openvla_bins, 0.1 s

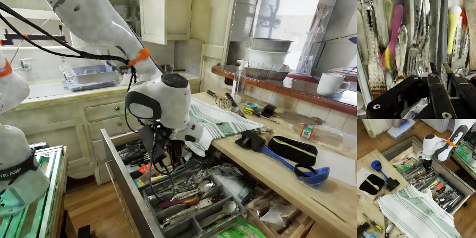R -15 166 652, -2 77 64, -44 -58 69, 13. Camera 417, 4 -89 -45

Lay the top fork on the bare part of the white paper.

124 137 132 129 132 133 38
